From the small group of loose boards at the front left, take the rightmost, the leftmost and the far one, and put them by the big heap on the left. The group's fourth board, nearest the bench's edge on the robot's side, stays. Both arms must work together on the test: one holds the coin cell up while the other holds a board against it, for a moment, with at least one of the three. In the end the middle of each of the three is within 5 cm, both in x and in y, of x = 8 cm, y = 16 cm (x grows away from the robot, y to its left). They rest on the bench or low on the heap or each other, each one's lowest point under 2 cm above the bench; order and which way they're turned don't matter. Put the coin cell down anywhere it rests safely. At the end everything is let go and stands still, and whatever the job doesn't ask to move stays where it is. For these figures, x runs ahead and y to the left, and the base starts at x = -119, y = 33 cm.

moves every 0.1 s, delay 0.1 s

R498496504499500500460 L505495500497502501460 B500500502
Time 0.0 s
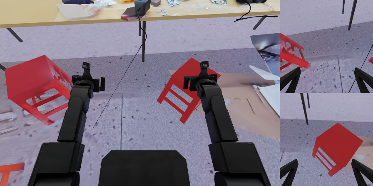C561 R571632348508555583599487499099e577607232 L437633348490556582599516501099e431607231

R495492508498500501460 L509488502496505502460
R488479521498498502460 L522473504492511504460
R482469532497497502475 L529461505487516507480
R478461540497497502491 L536444511488519508500
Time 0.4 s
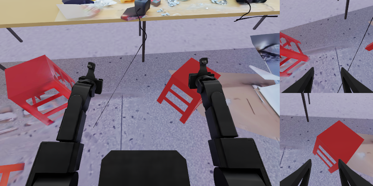C561 R570629351507561579599488500045e577606237 L443634344495570571597519488047e430606234

R475461541496497503500 L539440512487521508500
R471465539494496504500 L542444510486522507500
R470468538493496504500 L540448509485521508500
R472467539494496504500 L539449508485520508500
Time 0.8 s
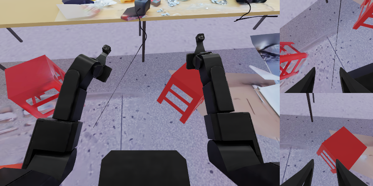C561 R563614366502567574599490506040e575602256 L458617344505588548586520454044e425598253

R472467539494496504500 L543452508484520507500
R473468538493496504500 L523459504482523518500e434352607
R472470537493496504500 L525460501478523517500e475352596
R475475531494497503500 L523465502480520516500e505373576
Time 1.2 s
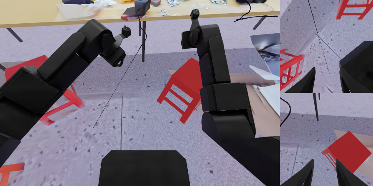C561 R555601380496574567599495511040e572592274 L477600344513596524569509428044e410569283

R477481525494497502500 L515467508485515515500e522398554
R483489517495498502500 L507477512493508510500
R486493513496499502500 L514491503493506504500
R488496507 L513501497495505502500e517478511
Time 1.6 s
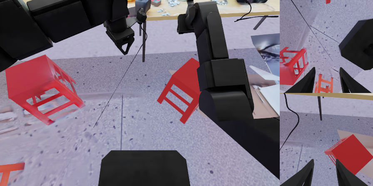C561 R549593390493578562599498514040e568583286 L483588346502600503553501415044e414533303

R489498504 L508495504500502502500e512475509
R491500502 L504489507
R493500502e501497503 L504495503
R493499502e501497503 L505499501
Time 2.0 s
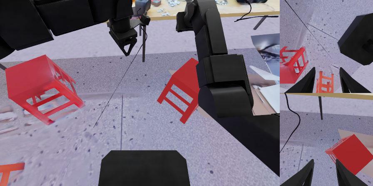C561 R548593391492579561599499514040e568581288 L484587346499600500551501414044e417527305

R497498502 L506499500
R498499501 L506499500
R498498501 L505499500
R499499501 L503499500
